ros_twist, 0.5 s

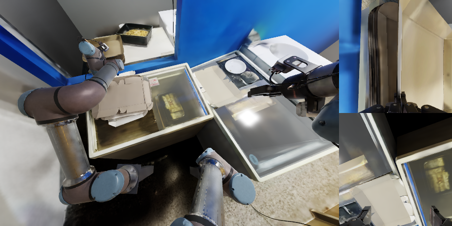R 366 -364 416, 47 -1 -88, 1 100 -1, 88. L 928 628 221, 71 28 -64, 60 23 77, 3. Camera 99 15 749, 46 2 -89, 2 -100 -1

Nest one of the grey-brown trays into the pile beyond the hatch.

right_twist: {linear: {x: 0.000, y: 0.000, z: 0.000}, angular: {x: 0.00, y: 0.00, z: 0.00}}
right_gripper: {position: 0.088}
left_twist: {linear: {x: 0.028, y: 0.048, z: -0.018}, angular: {x: -0.01, y: 0.03, z: 0.03}}
left_gripper: {position: 0.000}
